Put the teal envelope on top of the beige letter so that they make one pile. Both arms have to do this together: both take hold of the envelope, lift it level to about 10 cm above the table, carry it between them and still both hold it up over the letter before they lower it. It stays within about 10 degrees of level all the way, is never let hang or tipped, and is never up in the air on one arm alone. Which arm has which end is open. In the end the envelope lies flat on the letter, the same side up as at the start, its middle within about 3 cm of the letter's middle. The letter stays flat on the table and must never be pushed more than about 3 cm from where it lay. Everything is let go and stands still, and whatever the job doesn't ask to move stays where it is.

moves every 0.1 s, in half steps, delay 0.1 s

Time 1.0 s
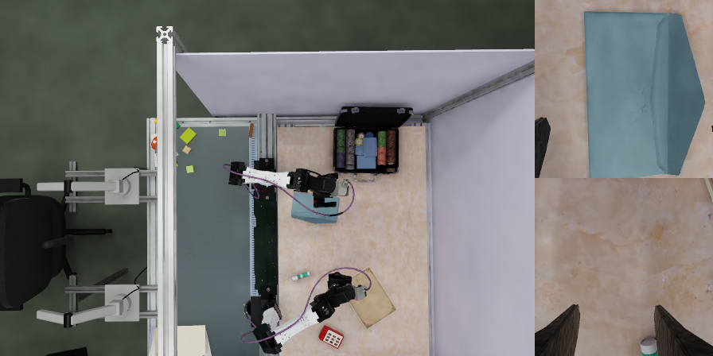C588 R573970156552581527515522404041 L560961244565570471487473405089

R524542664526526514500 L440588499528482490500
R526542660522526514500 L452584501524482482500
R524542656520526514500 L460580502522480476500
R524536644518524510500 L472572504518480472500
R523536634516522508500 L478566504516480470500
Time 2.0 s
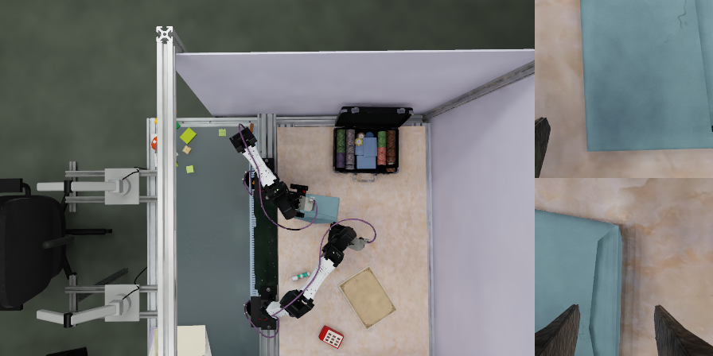C588 R573996208534589531490536407041 L535997238572569490486500401089

R518476508504508494500 L520484508498486486500
R518478506502506492500 L514490508500490490500
R518478506502504492500 L512492508500492492500
R516480506502504494500 L510494506502494494500
R510488502 L506496504
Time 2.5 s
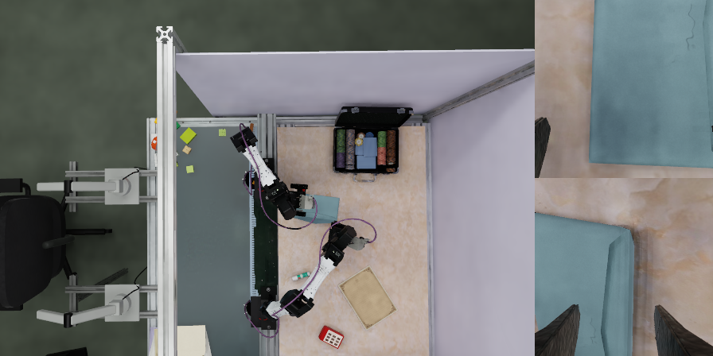C588 R574995209535588532488538408041 L537995239576565493492499400089

R504496500
R498504496
R498506496
R496504496
R496504498
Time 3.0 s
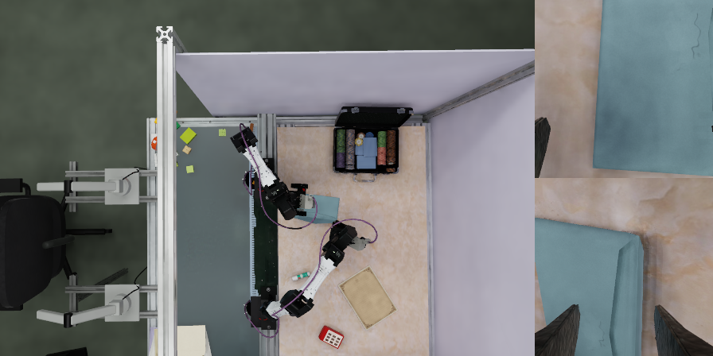C588 R575993210538587532488539409041 L537995240577563495494500400089

R498504498
R498504498
R498504498
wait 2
R472518502 L516516504494502502500
R450532505 L530532506488502502500
R444536505 L532536506488504502500
R460526512 L528542496486510502500
R490504518510500492500 L524536480484516500500
R510498516512502488500 L524536478482516498500
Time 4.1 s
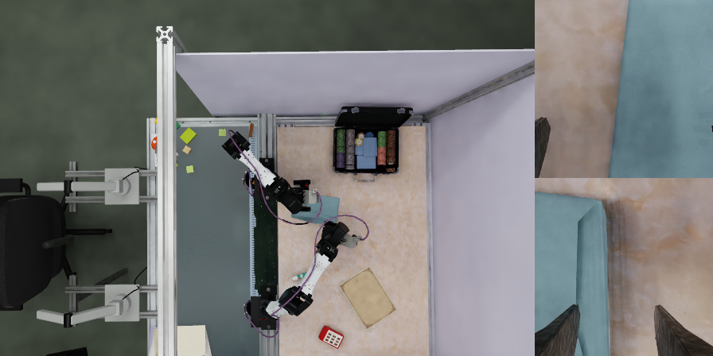C588 R566999210533590528488533407041 L542999244576564497499497400089

R512498510508502490500 L520524480484512496500
R510502508506502492500 L514514470486514496500
R510504508506502494500 L512510464490512496500
R506510508504502494500 L508512466492510498500
R504514504 L504514474494508498500
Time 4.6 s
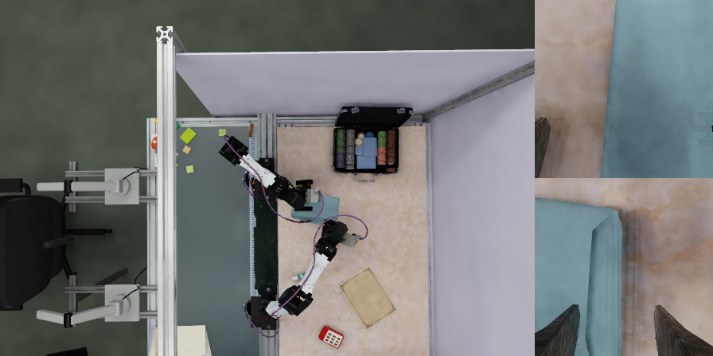C588 R567999211536588531489537408041 L544999242576564492496492400089

R502514502 L504508474494506496500
R502516500 L504502474492504496500
R500518500 L504500472494502496500
R500520500 L504502478
R500520500 L506498484494498496500
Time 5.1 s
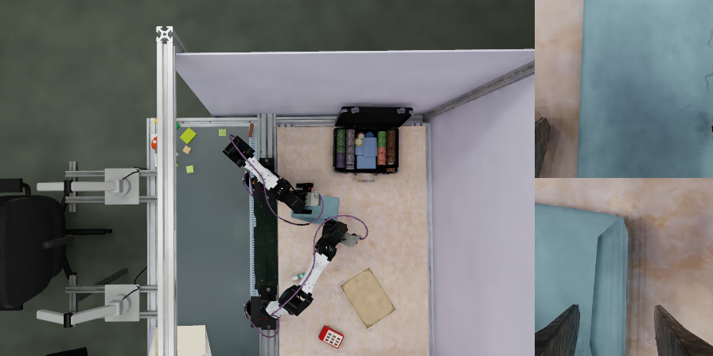C588 R568999212537587532489538408041 L544999238575565488492492401089

R498518500 L508494490494496494500
R498516498 L506492494494496496500
R498514498 L506494496496498496500
R498514498 L504494496
R498512498 L504494496
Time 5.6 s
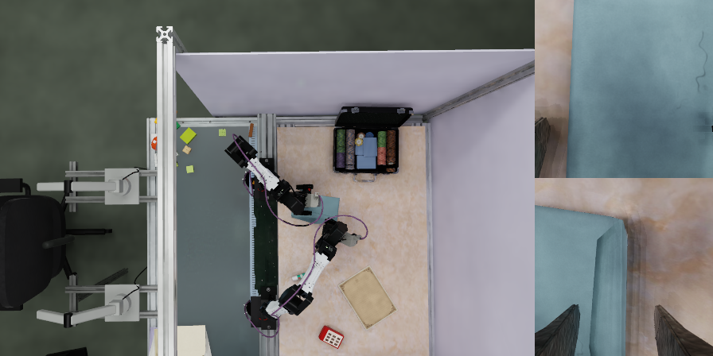C588 R568999212537587532489538408041 L544999237576564488493491401089

R498508500 L504496498
R498504502 L504496498
hold
hold
hold
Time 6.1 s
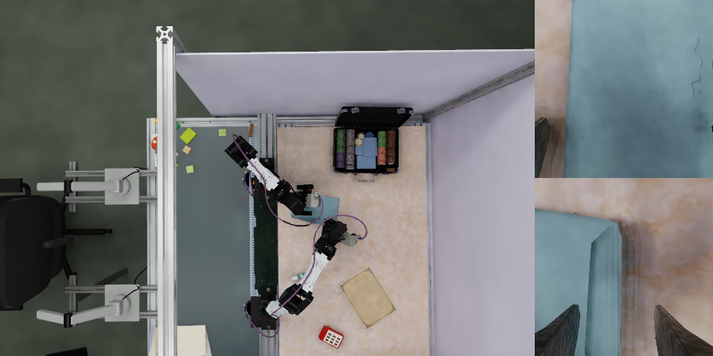C588 R568999212538587531488538408041 L545999236577563488493490401089

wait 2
R500506500 L496504496
R500510500 L496506490
R500510500 L496506486
R500506500 L496504484
R500506500 L500504484504496500500
R500506500 L500502482506496500500
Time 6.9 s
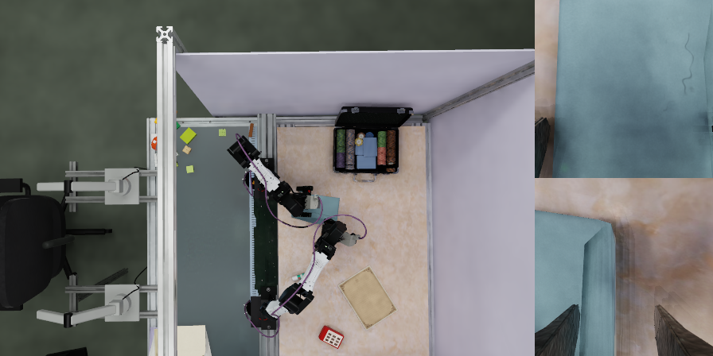C588 R568999212537588531488537408041 L544999235577563488492491401089

R500508500 L500504482512496500500
R502508502 L498506482516498502500
R502504504 L498504484508498502500
R502500504 L496502490506500504500
L494504500504500504500
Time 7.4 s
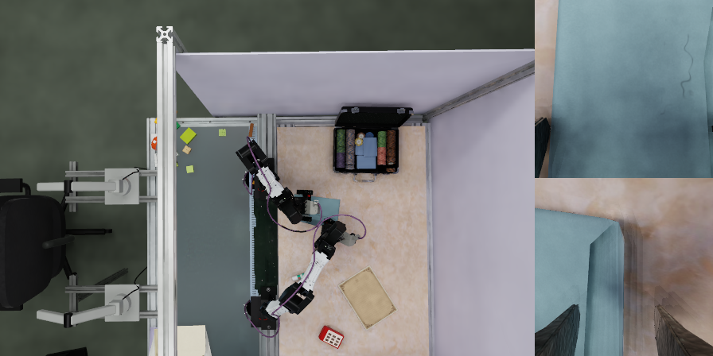C588 R568999212537588531488537408041 L545999232578562494494498400089

L490508506506502506500
L490508506508502506500
L490508506508502506500
L490508506508502506500
L490506506506502506500
L492506506506502506500
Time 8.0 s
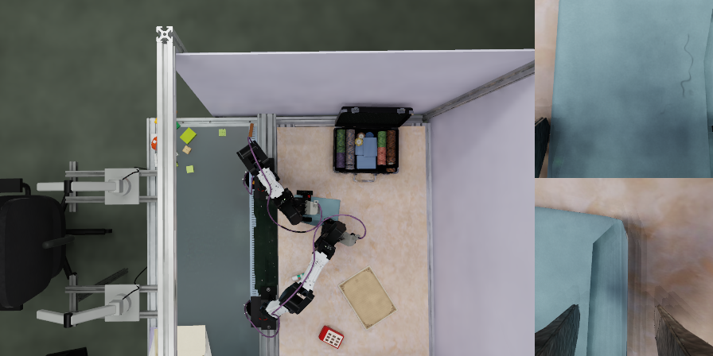C588 R568999212537587531488537408041 L545999232579562495495498400089

L494504504504502504500
L494506504504502504500
L496506502
L496504502
L496504502
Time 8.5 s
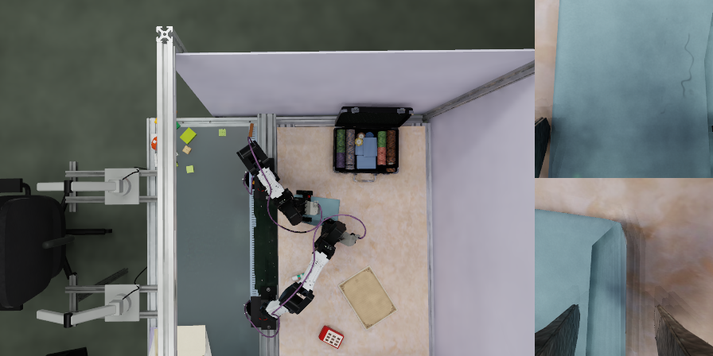C588 R568999212537587531488537408041 L545999232578562495495499400089

hold
L498504500
L496506502
L498504502
L498502500
L498504500
L498504502
hold
R504498498502498500460 L500502500502500500485
R508496496502498500460 L500502500502500500485
R508496496502498500473 L500502500502500500488
R506494504 L500502498500502502489
R502494508506498502500 L500502498500502500489
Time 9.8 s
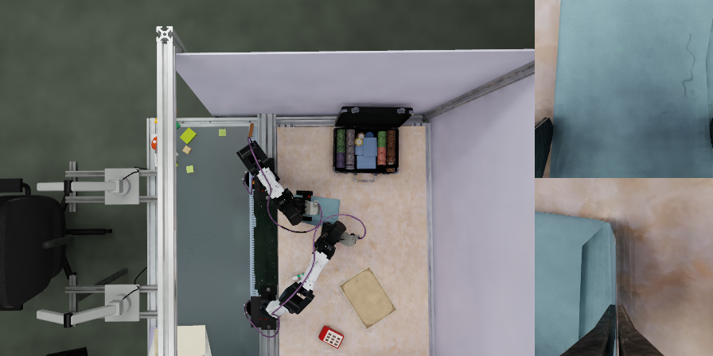C588 R568999211538588530489536407001 L545999232578562496495500400086

R502494508506498502500 L500502498500502500489
R502494508506498502500
R502494508506498502500
R502494508506498502500
R504494506
R504494506
R504494506
R502494506
R502494506
R504494506
R502494506
R502494506
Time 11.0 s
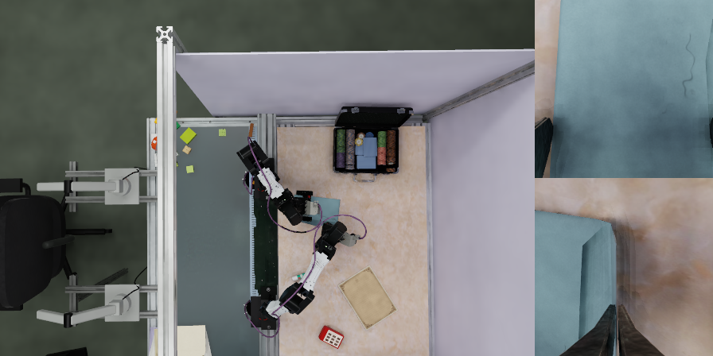C588 R568999211536588530489536408001 L545999232578562496495500400086

R502494506
R502494506
R502494504 L498498500
R500494500500500500500 L500494500
R500490500 L500490500
R500486500 L500486500
R500478500 L500476498
R500468500 L500470498
R500452500 L500456498
R504436498 L502444496
R504418494 L502428496
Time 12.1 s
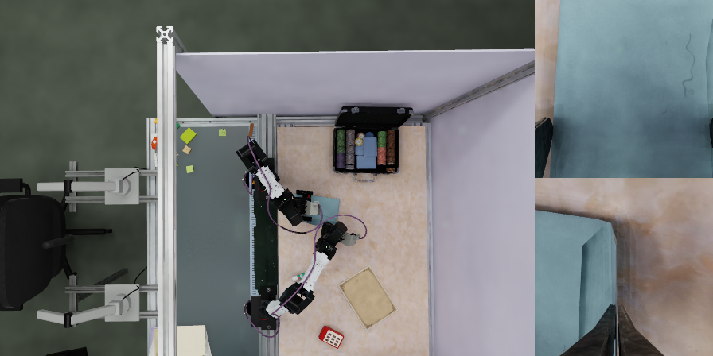C588 R567999212534588532489538408001 L544999233577564498495503400086

R504404492496502494500 L504418494
R504392490496502494500 L504408490494500496490
R506384486496502492500 L506402488492500496490
R504388486496502492500 L504406488492500496490
R504394486498502492500 L504412488490500494490
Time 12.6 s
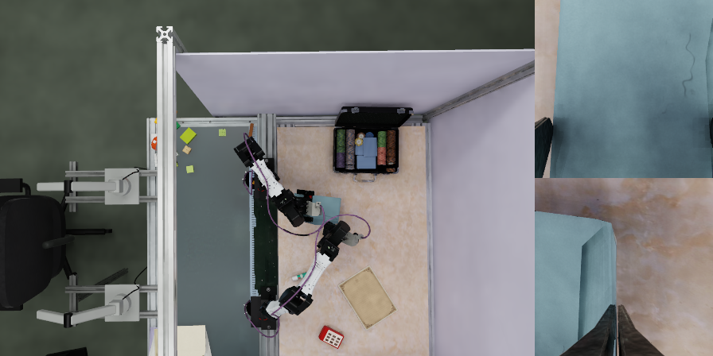C588 R567997213532589531488537408001 L544995234576565500495505400086

R504408486498502490500 L504428486488500494490
R504420486498502490500 L504440486488500494490
R504436486500502490500 L504454486488500494490
R504444486500502490500 L504464486488500494490
R504452488500502490500 L504470486488500494490
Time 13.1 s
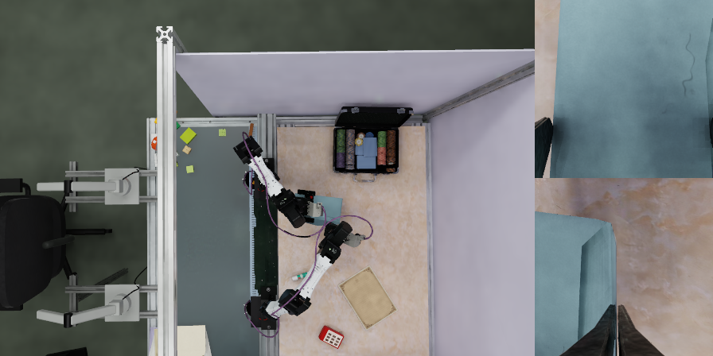C588 R567989213532590531488536408001 L544987234576565500495506400086

R504454488498502490500 L504472486488500494490
R504454488498502490500 L504472486488500494490
R504452488498502490500 L504472486488500494490
R504458488500502490500 L504476486490500494490
R504468490500502492500 L504484488492500496490
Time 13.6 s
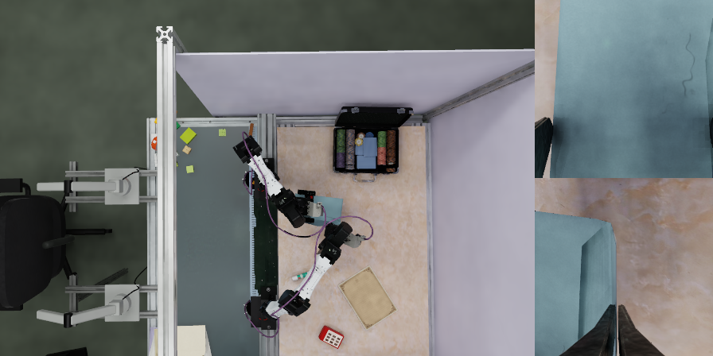C588 R568986212533589531488536408001 L545985233577564498495504400086

R504484496 L502494492
hold
R502506504 L500506500
R502506504 L500506500
R504506504 L500506500
R504506502 L500504500
R504506502 L500504500
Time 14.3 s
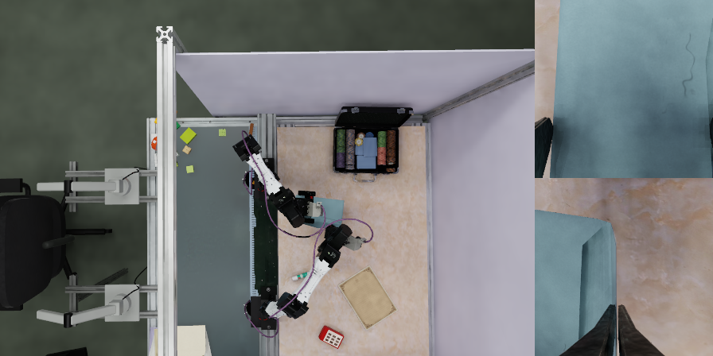C588 R568982211536588531489537408001 L545983232578562496494500400086

R502506504 L500504502
R502506504
R502504504
R502506504
R504506498 L502500498
R506508494 L504498494
R510508484500504500500 L510496486500502500490
R510510478 L514494478500504498490
R514510466502508502500 L520490468500506498490
